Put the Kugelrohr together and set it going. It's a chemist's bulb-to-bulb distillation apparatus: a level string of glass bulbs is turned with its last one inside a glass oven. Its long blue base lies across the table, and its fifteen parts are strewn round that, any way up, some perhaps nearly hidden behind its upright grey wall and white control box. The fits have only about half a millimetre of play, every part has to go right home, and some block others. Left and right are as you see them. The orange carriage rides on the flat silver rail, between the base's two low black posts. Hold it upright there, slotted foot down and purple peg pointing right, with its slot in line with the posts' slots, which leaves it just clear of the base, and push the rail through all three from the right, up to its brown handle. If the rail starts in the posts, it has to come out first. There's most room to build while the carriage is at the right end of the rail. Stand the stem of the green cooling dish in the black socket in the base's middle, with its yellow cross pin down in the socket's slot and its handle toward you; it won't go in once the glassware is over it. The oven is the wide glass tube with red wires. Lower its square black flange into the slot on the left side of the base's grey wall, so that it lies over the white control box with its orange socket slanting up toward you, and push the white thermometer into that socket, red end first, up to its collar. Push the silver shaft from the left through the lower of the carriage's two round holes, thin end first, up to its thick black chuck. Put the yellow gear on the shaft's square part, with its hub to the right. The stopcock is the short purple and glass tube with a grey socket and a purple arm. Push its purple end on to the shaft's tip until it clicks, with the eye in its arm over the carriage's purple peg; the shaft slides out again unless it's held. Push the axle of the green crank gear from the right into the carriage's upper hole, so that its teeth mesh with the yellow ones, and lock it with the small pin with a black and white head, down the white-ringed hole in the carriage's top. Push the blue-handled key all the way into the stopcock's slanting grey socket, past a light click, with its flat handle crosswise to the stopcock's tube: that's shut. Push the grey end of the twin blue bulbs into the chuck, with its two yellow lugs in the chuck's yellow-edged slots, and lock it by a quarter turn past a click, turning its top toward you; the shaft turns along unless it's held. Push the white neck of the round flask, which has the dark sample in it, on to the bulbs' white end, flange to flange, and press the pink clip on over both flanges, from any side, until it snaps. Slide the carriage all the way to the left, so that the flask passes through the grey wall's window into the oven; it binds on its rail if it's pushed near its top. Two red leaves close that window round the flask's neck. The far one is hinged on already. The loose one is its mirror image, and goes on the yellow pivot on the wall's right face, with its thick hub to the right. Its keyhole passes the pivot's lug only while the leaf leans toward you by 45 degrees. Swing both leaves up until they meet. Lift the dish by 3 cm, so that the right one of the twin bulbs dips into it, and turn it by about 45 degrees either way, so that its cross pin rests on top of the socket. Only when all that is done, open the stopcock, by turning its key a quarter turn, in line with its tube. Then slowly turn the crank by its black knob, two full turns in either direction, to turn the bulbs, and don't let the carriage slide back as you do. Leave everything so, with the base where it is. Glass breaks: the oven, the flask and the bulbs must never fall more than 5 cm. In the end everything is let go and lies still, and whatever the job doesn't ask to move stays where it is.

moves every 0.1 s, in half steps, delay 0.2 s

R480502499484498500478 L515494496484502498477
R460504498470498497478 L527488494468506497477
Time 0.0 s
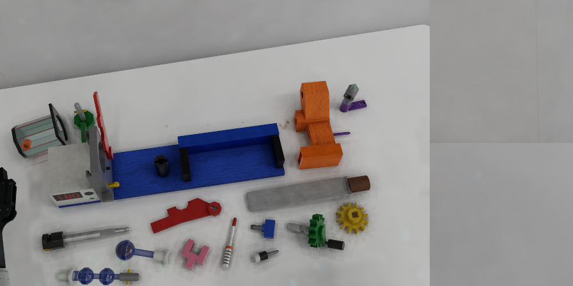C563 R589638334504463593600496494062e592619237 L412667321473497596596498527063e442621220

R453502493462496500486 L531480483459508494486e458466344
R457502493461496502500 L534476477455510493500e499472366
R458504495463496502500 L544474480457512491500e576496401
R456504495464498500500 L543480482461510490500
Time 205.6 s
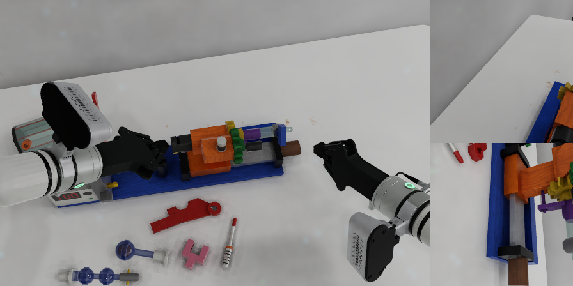C563 R543679338452546575486412545000e609610241 L482672335562563547561499420000e422600247

R489532519505508497500
R490516525505506497500
R489514519505504497500
R491510509
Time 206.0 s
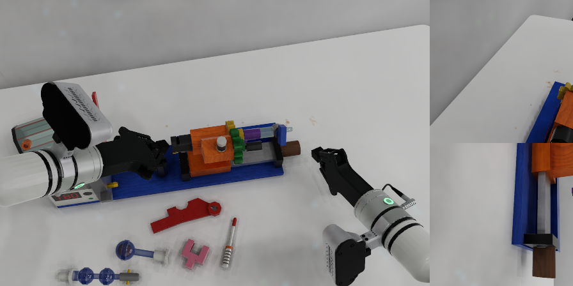C563 R544688341462543582483410540000e596618236 L482672335562563547561499420000e422600247

R491506509
R489504508
R486504510
R490504511
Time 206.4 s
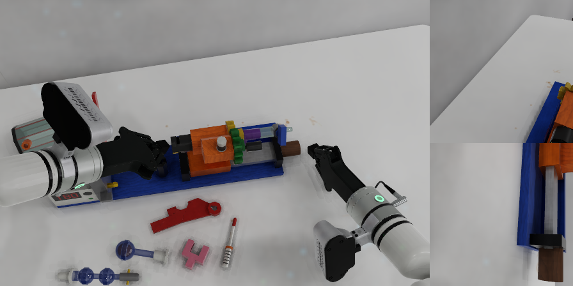C563 R542690343464543583482409539000e592619239 L482672335562563547561499420000e422600247

R490506511
R491504509
R493502505
hold
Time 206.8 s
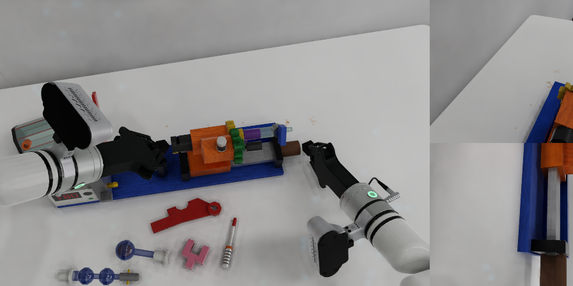C563 R540691345464542583482409539000e590619242 L482672335562563547561499420000e422600247

hold
hold
R496500499 L506500501
R494500499 L512500502
R494498499 L512498500
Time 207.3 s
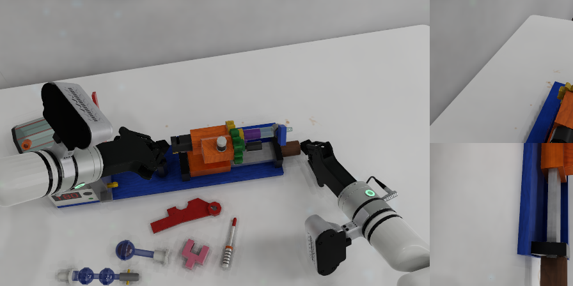C563 R540691345464542583483409539000e589619243 L482672335562563547561499421000e422600247

R492500499 L514498500
R490500496500498500500 L514500502
R492500497 L514500502
R494502497 L516498500
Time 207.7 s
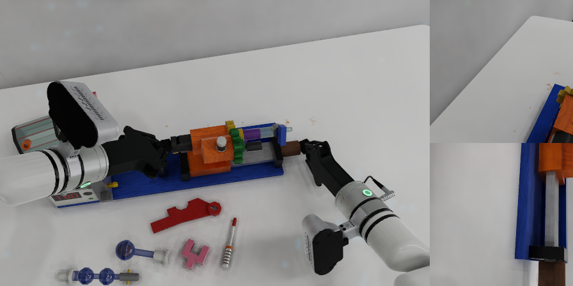C563 R539690346464542583483409538000e589619242 L484672336562563547561499421000e422600247

R494502497 L520498499
R494502497 L520498499
R494500497 L520498499
R494500497 L520498499
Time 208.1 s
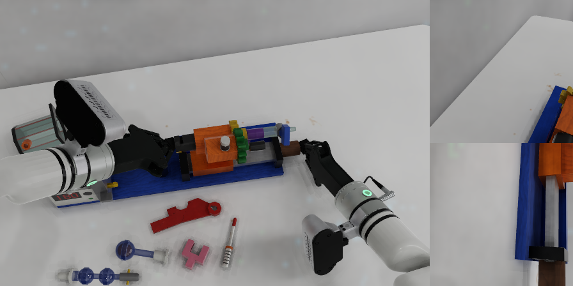C563 R539690345464542583483409538000e589619242 L486672337561563547562500421000e423600248

R494500497e509496509 L518498499
R496500497e508496511 L520498499
L520498499
R496500499 L518498499
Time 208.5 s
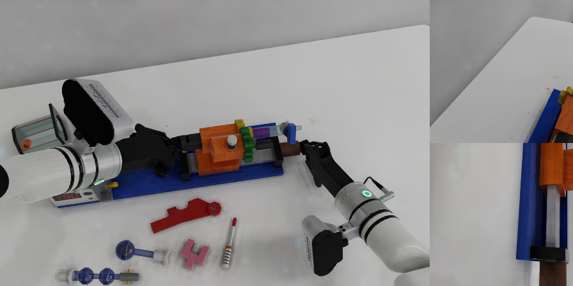C563 R539690345464542583483409538000e589619243 L489672337561563547561500421000e424600248

R496500499 L518498499
R496500499 L522498499
R496500499 L520498499
R496500499 L518498499
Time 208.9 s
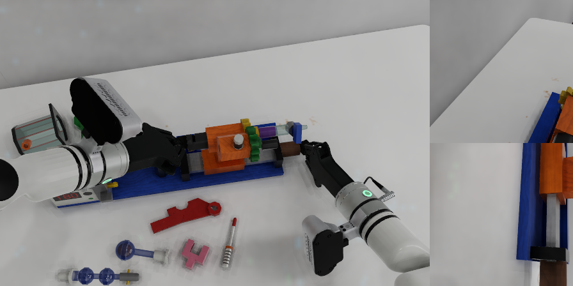C563 R539691345464542583483409539000e590619244 L491672337561563547562500421000e425600249

R496500499 L520498499
R496500499 L518498499
R496500499 L518498499
R496500499 L520498499
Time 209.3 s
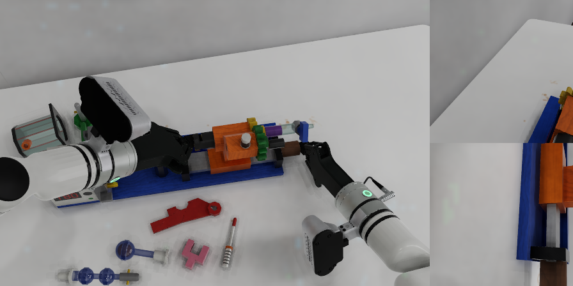C563 R539691345464542583483409539000e590619244 L494672338561563547561500421000e426600250

R496498499 L520498499
R496498499e509496509 L520498499
R496500499e508496511 L520496499
L518496499
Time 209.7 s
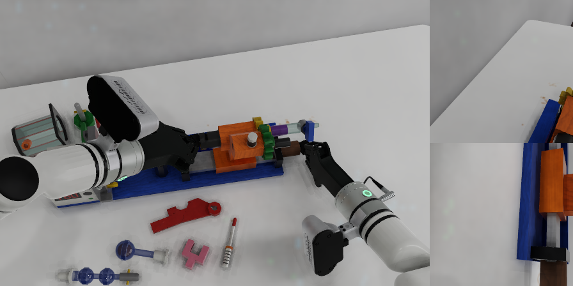C563 R539691345464542583482409538000e590619244 L496672338561563547561500421000e427600251

R496498499 L520498499
R496498499 L523498497
R496498499 L521498497
R496498499 L520498499
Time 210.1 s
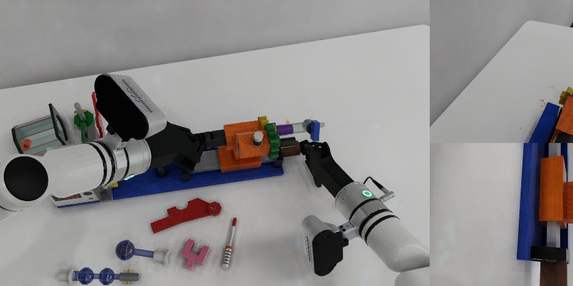C563 R539691345464542583483409539000e591618245 L498672338561563547562500421000e427600252

R496498499 L522498499
R496498499 L518498499
R496498499 L518498499
R496498499 L520498499
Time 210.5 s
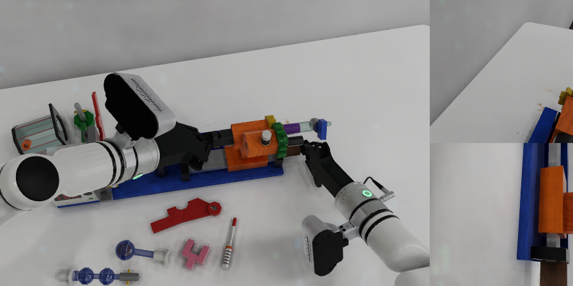C563 R539691345464542583483409539000e591618245 L501672339561563547561500421000e429600253

R496498499e506496511 L520496499
R496498499e506496511 L520496499
R496498501 L517498497
R496498499 L513498496
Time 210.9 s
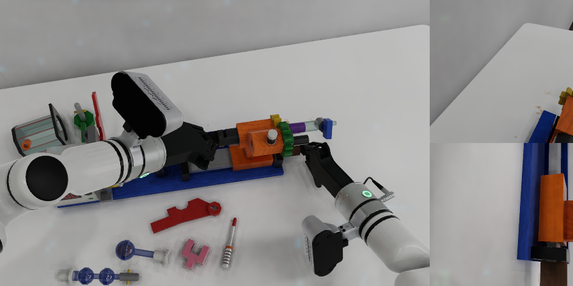C563 R539691345464542583483409539000e591618246 L503672339561564547562500421000e430600254

R496498499 L509498497
R496498499 L509498497
R496498499 L509498495
R496498499 L507498497
R496498499 L507498497
R496498499 L507498497
R507494493 L486484486
R521492485 L468472475
R527486470 L446466485502492500522
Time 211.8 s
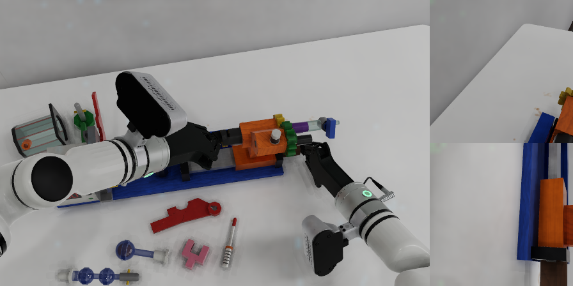C563 R539690345464542583483409539000e592618245 L504672338561564547561500421000e429599254

R531482458 L426472496499484504522
R528486466 L427482503501486506517
R521496485 L429484515501484506500
R514500498 L422490520497476506500
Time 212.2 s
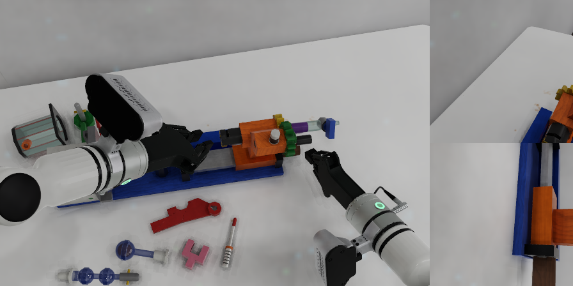C563 R541687338462542582482409538000e597617239 L496665335560563549565498424019e420594250

R510502502 L424488522499478506500
R510502502 L426484523503480507500
R510502502 L421486524499476504500
R510502502 L424490522499478506500
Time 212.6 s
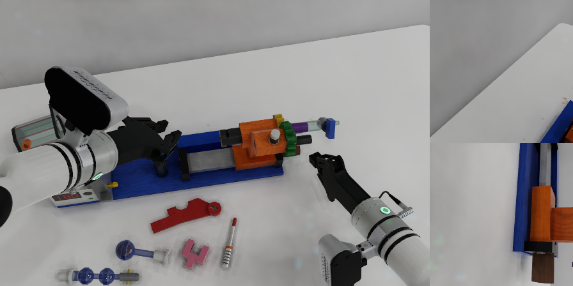C563 R542686337462542583482409538000e598617236 L483663338551565556576497435021e414589248

R506502501 L426488521499478506500
R504502501 L424490519499476506500
L426490519497478506500
L427492517497478506500
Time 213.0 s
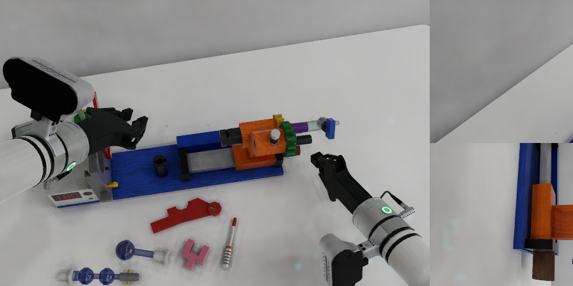C563 R543686337463542583483409538000e598617236 L470660342539567563586497449021e412587246

L422488522497474504500
L426490519497478504500
L428510517497478506500
L428522517497478506500
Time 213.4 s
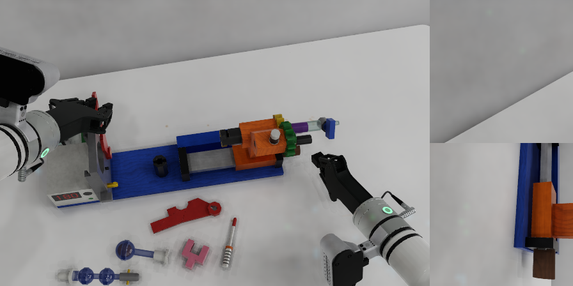C563 R543687337463542583483409538000e598617236 L457658346528569567593497464021e411587244

Re507496509 L439528513497480504500
Re507496509 L462516508500488502500
L479522503500494502500
L481530503
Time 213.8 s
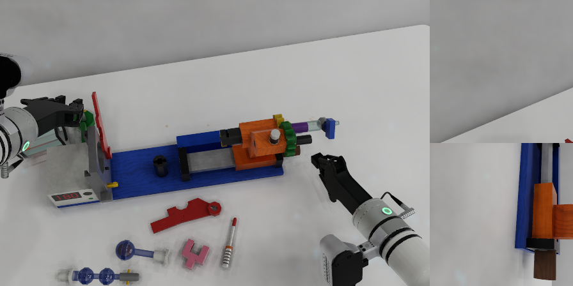C563 R543687337463542583482409538000e599617237 L445661349517571568597499477021e411588244

L480532501500496500500
L484526501500494500500
L486522502
L488518502
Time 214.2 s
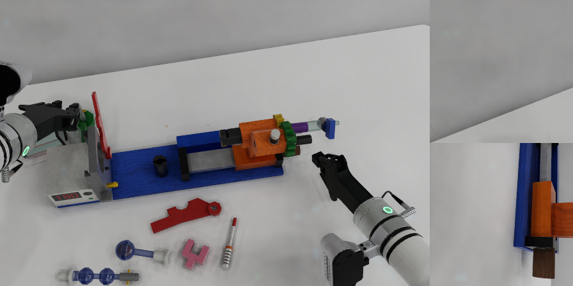C563 R543687337463542583483409538000e599616237 L442666350515571569598499480021e413591244

L486516500498496502500
L490514500
L490514502
L488512502
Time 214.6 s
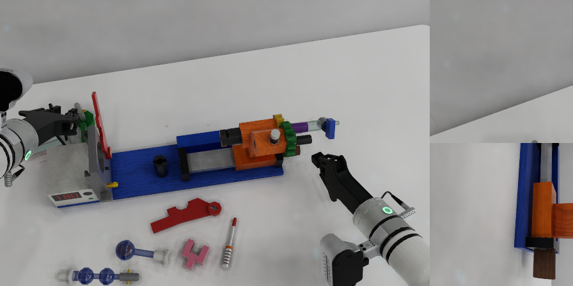C563 R543687337463542583483409538000e599616237 L441670350513572569598499482021e414592244

L492506501
L494500501
L494500501
L494500501
